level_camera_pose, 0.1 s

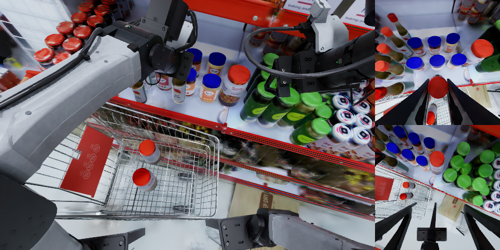R 232 272 246, -7 89 44, 99 1 14, 98. L -4 365 383, 25 73 64, 93 0 -36, 32. Camera 583, 5 88 46, 100 -6 0
R558568311493589544599501514098 L499591346525573564593500464032

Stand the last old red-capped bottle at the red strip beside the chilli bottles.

L497578334528563572594497465000
